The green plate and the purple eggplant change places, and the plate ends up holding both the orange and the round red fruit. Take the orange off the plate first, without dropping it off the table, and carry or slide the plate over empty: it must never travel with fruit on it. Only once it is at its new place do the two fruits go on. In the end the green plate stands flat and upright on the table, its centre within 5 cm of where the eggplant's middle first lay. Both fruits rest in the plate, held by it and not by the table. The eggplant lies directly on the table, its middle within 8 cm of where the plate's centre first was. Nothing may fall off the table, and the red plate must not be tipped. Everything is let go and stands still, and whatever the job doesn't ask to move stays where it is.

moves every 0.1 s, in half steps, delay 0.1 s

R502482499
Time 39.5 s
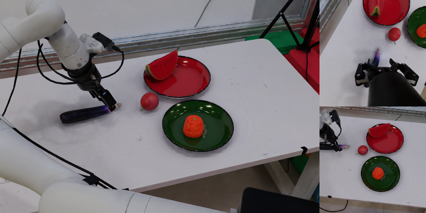C543 R455692454525595520568497427089e372620390

R504466500
R537454492498506504500
R569456483495510507500
R607468473493516511500
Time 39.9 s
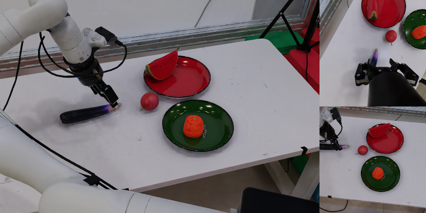C543 R462685452524596517566497425089e378614395

R624482467492520514500
R636494463493522516500
R634498464493522516500
R635502461491522517500
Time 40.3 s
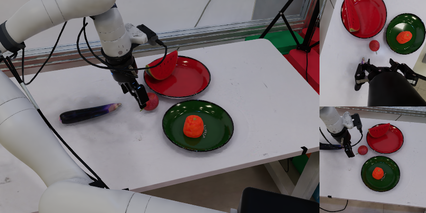C543 R487683445516598509556498417089e400599409

R635502461491520517500
R633504462494520517500
R633504462496520516500
R606504468496518514500
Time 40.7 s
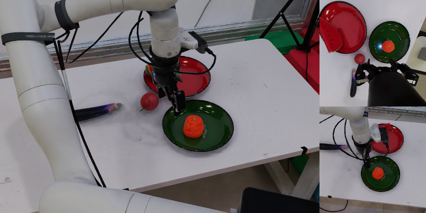C543 R513683438506600502545500411089e429589420

R582502473497514511500
R549502485497508506500
R532502491
R511500496
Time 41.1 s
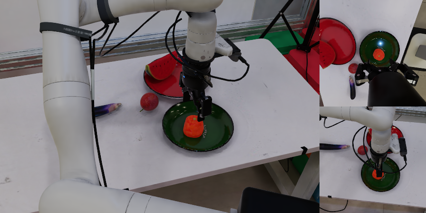C543 R525684434501600500539500408089e447586423

R503500498
hold
hold
R500518500
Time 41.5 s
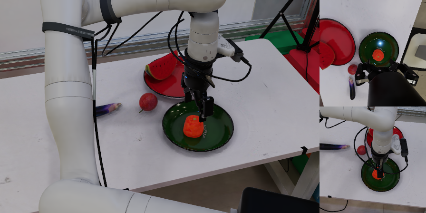C543 R526684434501600500539500408089e448587423

R503536501501500502500
R500560500
R500572500
R497562499
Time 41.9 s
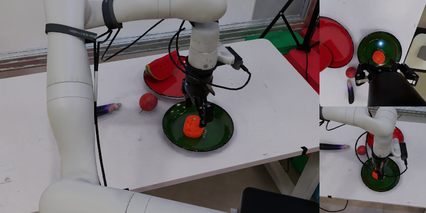C543 R526694434500600501539500408089e449590425

R497544499
R500526500500500500489
R498518501500500500489
R498510501500500500460
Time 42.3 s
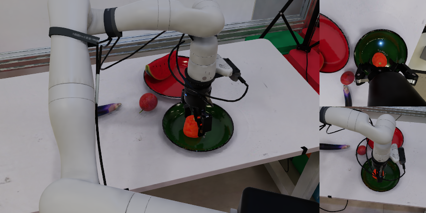C543 R526700434500600500539500408080e449594427

R498506501500500500460
R500502500500500500460
R500502500500500500460
R498502501501500502460
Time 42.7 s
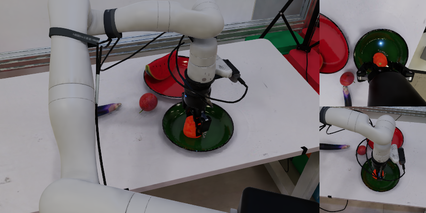C543 R526701434500600500539500408059e449594427

R498502501501500502460
hold
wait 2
R500482500
R498462501
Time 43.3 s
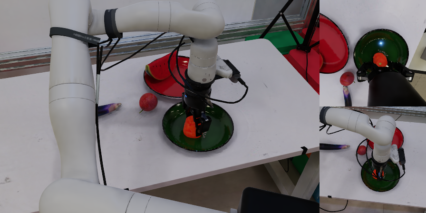C543 R525700434499600501539501408059e449593426

R487430510
R474410520
R441422541
R415444556
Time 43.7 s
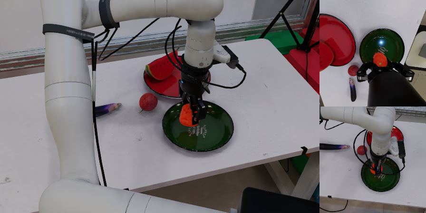C543 R520686438499600501537501407059e443589424

R393472571
R390488578
R390498582
R395498586
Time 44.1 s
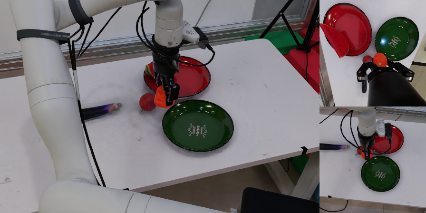C543 R498682453499600501537501407059e429592422

R402500594
R407500598
R413506601
R418512605
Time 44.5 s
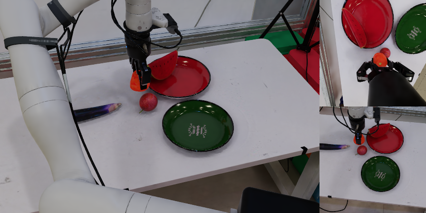C543 R479682473499600501537501407059e422598422

R434538589
R447562572497498499490e507530517
R469574541e501530513
R484572521
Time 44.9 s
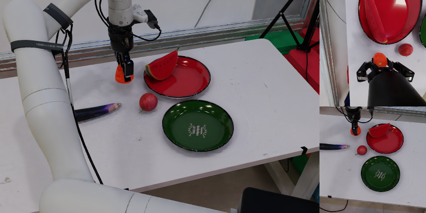C543 R467693489499600500538500408059e422603425

R499552505
R498536501
R500518500
R500512500
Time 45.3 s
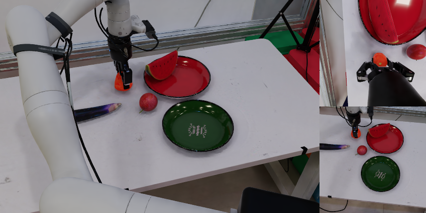C543 R467701489499600500538500407059e421607426

R500508500502498499521
R500504500502498499521
R500500500499500498518
hold
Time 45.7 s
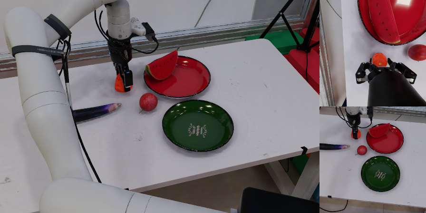C543 R467702489500600500538500408078e420608426

hold
hold
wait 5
R499480498
R498460497
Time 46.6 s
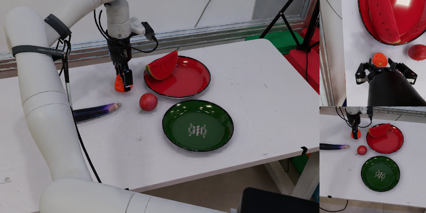C543 R467701489500600499539499408079e420607425

R480440474501500502491
R463432448501502502491
R436446414502502499494
R421466396
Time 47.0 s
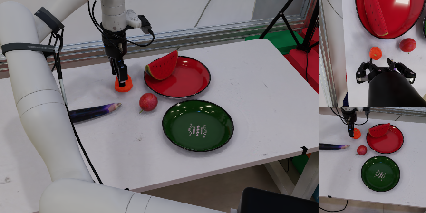C543 R461689479499600500538501407071e411603418

R410484381
R411494383499502498500
R429498405
R443500426e430508434
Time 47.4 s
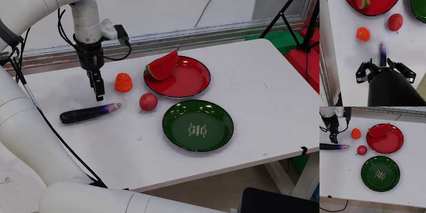C543 R444688457500600499537500407071e391603405

R465500456e457496453
R479498475
R492498491
R497500495
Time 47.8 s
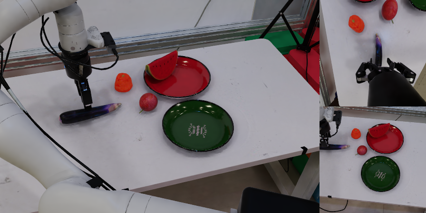C543 R440687450500600500537500407071e384604398

hold
hold
R497516499
R496530498
R496548498
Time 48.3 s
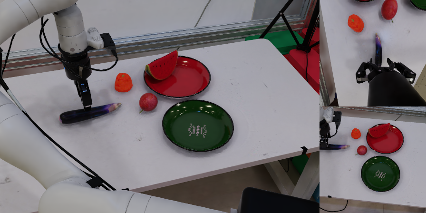C543 R440690450500600500537500407071e383606398

R496558498
R496550498
R496536498
R499520498503500501488
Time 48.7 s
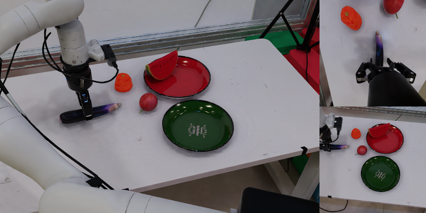C543 R439699450500600500537500407071e381609398

R499514498501500502488
R499508498500500500460
R498506501500500500460
R498504501500500500460
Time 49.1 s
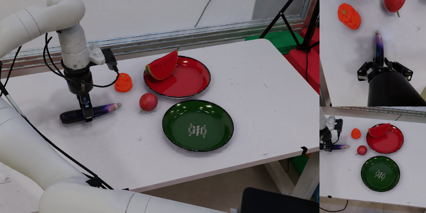C543 R439701450500600501537501407036e381610398

R498502501500500500465
R498502501500500500466
R498502501500500500466
R499486498
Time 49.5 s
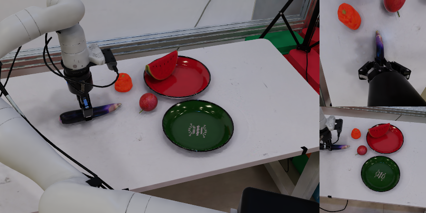C543 R439701450500600501536501407035e381610398

R499470498
R516454479500496500490
R531446459500494500490
R553458428500492500490
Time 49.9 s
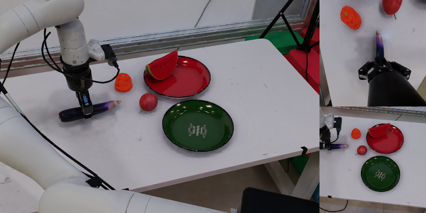C543 R442694445500600500540500408035e381607397

R564472407502488499490
R572486393500488500490
R571492394500486500490e519454493
R550498427501492502490e517462497
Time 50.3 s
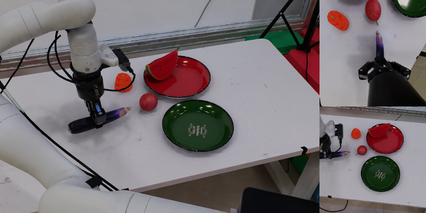C543 R454691427501600499549499413035e383601396

R549510425501492502490
R553520421500490500490
R536514442
R519522468501498502490
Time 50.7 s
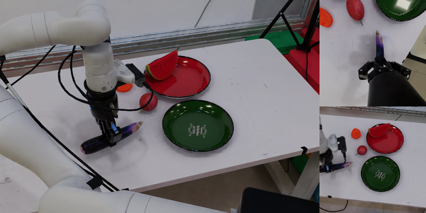C543 R463693413500600499554499416035e387596397

R517536478
R509536483
R501526495
R500516500
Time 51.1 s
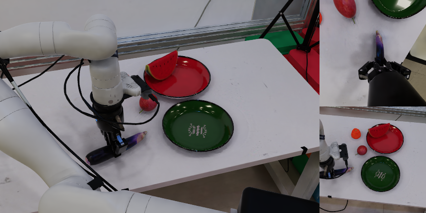C543 R465699410500600500555500416035e389595399

R500512500
R500508500500500500526
R499506498500500500526
R499504498500500500522
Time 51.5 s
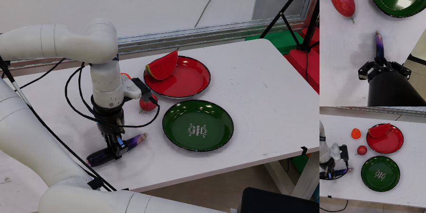C543 R465701410500600500555500416054e389596399

R498500501500500500506
hold
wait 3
R501482502
R503464501499498498500
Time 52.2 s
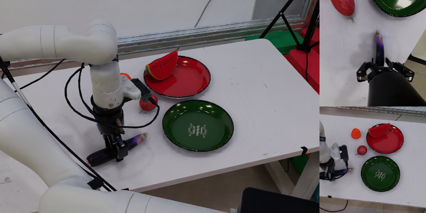C543 R465700410499600500555500417059e389596399

R522454517491486492500
R536452534483474487500
R549464548480464482500
R556478549478460478500
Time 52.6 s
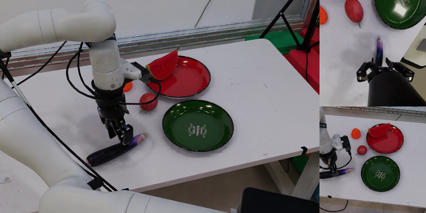C543 R472691416509599491567487427059e389596399

R558490552476458475467
R558494552478458474467
R556498553481458472477
R559498554483458471494
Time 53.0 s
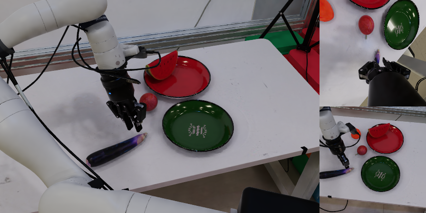C543 R484689427532593482581464453028e388603401

R557500555486458469500
R556500553488460468500
R543500542491468473500
R530500531493476481500
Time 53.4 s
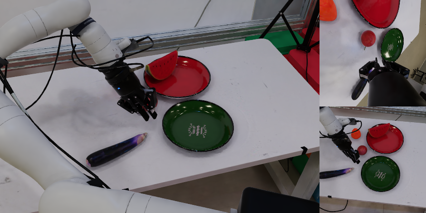C543 R495689438555583487580444480027e383611400

R519500517496486489500
R512500509499492494500
R506500503
hold
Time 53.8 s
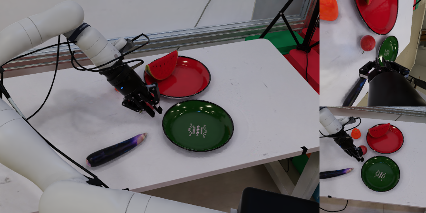C543 R498689440560579490578439486027e380614399

hold
hold
R510514497
R518526494
R521534492
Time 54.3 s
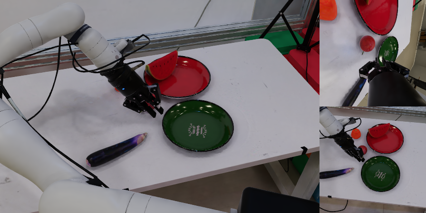C543 R500692440561579490578439487027e381615399

R524534493
R520528495
R514520496
R510512497499500498493
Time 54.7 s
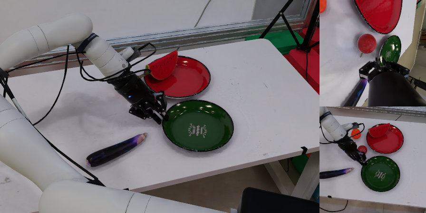C543 R503697439561579490578439487027e382615401

R510508497497500499493
R505504497498500501475
R503502501500502500479
R500502500500502500490
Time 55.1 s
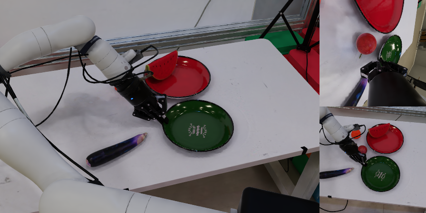C543 R505698439561579489578438487007e383616402

R500502500500500500493
R500502500500500500493
R500502500501500502493
R500484500500500496493
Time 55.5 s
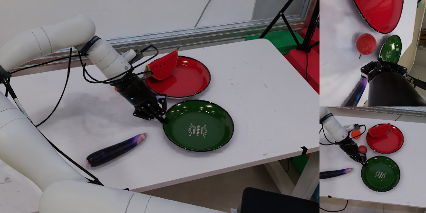C543 R505698439561579489578438487007e382616402

R500468500499500487493
R487436498496498481494
R472416495496496481494
R444416491499492487495
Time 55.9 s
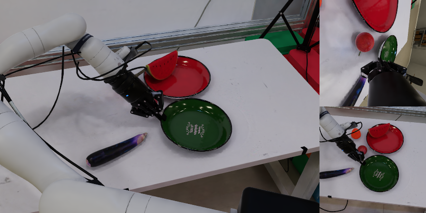C543 R501689437567573488572431488006e377620396

R419432487500490493495
R394460481501488497495
R386476478502486496495
R380486484502486496495
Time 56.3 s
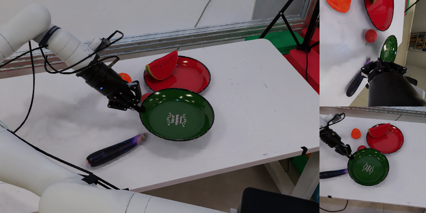C543 R481681433569572493572431493006e367627382

R377490491501486497495
R378488508501486497495
R378488517501486495495
R382490532501486495495
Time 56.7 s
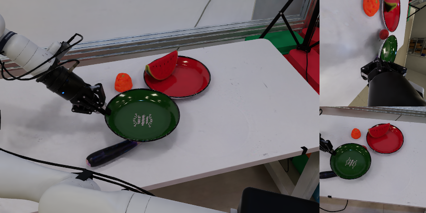C543 R455681433569572499572430499006e359638370

R384492539501486497495
R388494551501486497495
R391498556502486496495
R405522551501486497495
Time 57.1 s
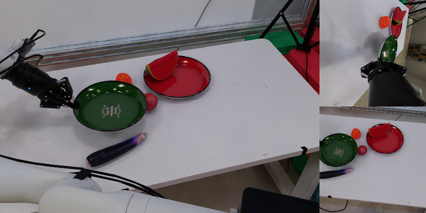C543 R431681442570571505571430505006e358642366

R418542543499490498495
R448560526498494501495
R471568517499494503495
R492550507499498503495
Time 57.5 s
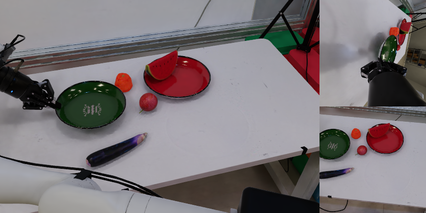C543 R419693448569572509572431509006e358643366

R499534503499498503495
R505514501
R503512501
R500510500500500500514
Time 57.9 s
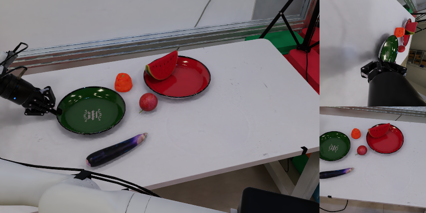C543 R419697449568573509572432509006e358644365

R500506500501500502513
R501502502500500500510
hold
hold
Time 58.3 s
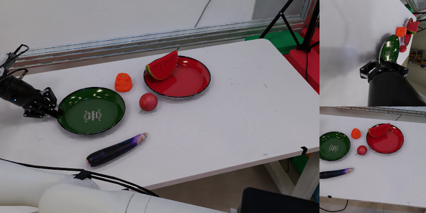C543 R419698449567573509573432509018e358644365

hold
hold
R487482498
R473466497
R478444501501502502540
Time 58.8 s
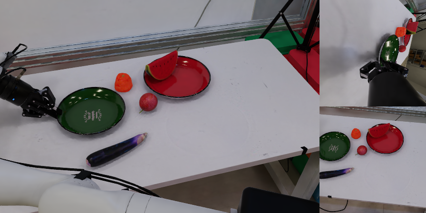C543 R416696448568573509573432510018e358643366

R489428504502502503540
R526442529501516513540
R558464548500530523540
R586480564499540535529
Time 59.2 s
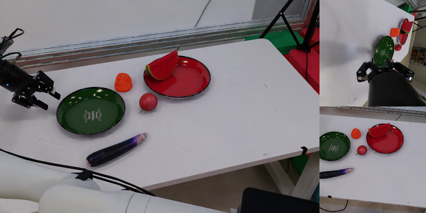C543 R419685453562579502579438501074e364631377

R596490569501544538515
R599496572506546538500
R600500574508546537500
R599502572510546538500e646414607
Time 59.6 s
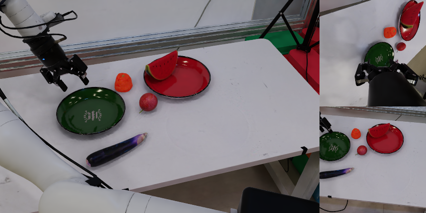C543 R438684467538592490588461473088e386610401

R600502574513546539500e653424592
R600498574517546537500
R600500574519544533500
R583500560517536525500
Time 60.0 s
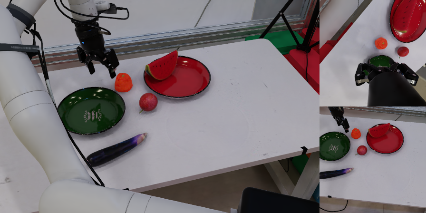C543 R457684482511599493581487442088e412598417

R567500547516530519500
R539500528510518513500
R525500515506510506500
R511500507
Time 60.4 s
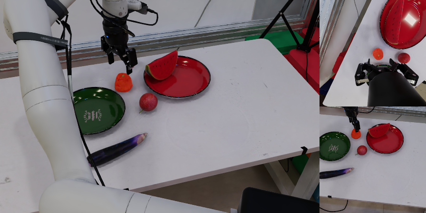C543 R466684489501600500572499431088e425594422

hold
hold
hold
R500518500499512503500
R500536500499522503500
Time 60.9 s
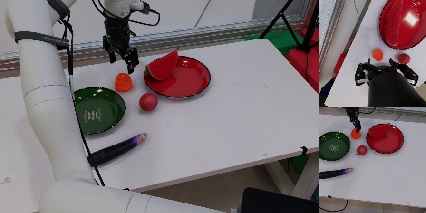C543 R467685489500600500569500428088e426595422

R502560499500526500500
R500574500500526500500
R497564499498516501500
R497546499
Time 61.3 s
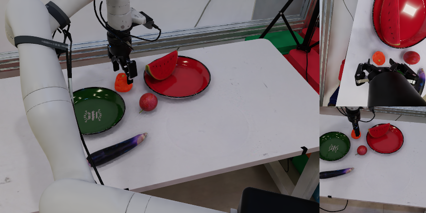C543 R467698489499600500556500417088e424600424

R498526501500502500489
R497518499500500500489
R497510499500500500460
R497506499500500500460
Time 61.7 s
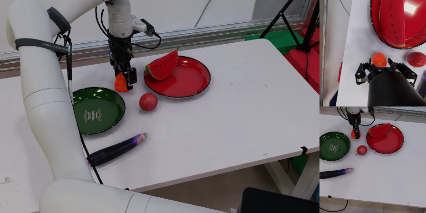C543 R467702489499600500556500417068e423602425

R498502501500500500460
R498502501500498500460
R498502501500498500460
R497500499500500500460
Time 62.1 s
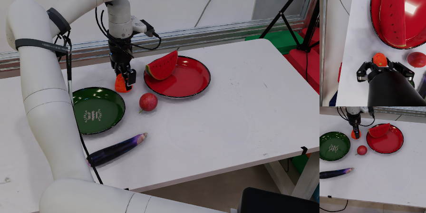C543 R467702489500600500556500417060e423602424

R497480499
R497460499
R483432482
R471418461502502499490
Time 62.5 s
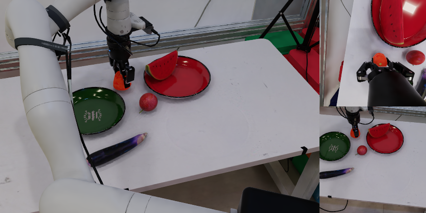C543 R466695488499600500555500417060e420599422

R441432430501506497490
R422454409501506497490
R408478396499506498490
R405492396500506500490
